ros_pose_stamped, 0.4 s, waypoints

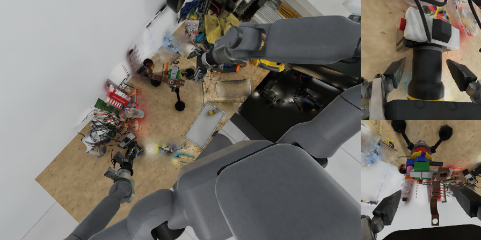R 447 -56 327, 27 46 -84, -91 42 -7, 88. L 257 349 32, 63 -22 -74, 29 -82 49, 72. Camera 172 95 1094, 11 -5 -99, -39 -92 0
right_pose: {position: {x: 0.4465, y: -0.0565, z: 0.3274}, orientation: {x: -0.526, y: 0.803, z: 0.123, w: 0.252}}
right_gripper: {position: 0.0881}
left_pose: {position: {x: 0.2567, y: 0.3492, z: 0.0325}, orientation: {x: 0.906, y: 0.224, z: 0.300, w: 0.196}}
left_gripper: {position: 0.0718}

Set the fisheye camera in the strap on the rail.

right_pose: {position: {x: 0.4473, y: -0.0562, z: 0.3268}, orientation: {x: -0.525, y: 0.803, z: 0.121, w: 0.253}}
right_gripper: {position: 0.0882}
left_pose: {position: {x: 0.2567, y: 0.3493, z: 0.0327}, orientation: {x: 0.906, y: 0.224, z: 0.300, w: 0.196}}
left_gripper: {position: 0.0220}
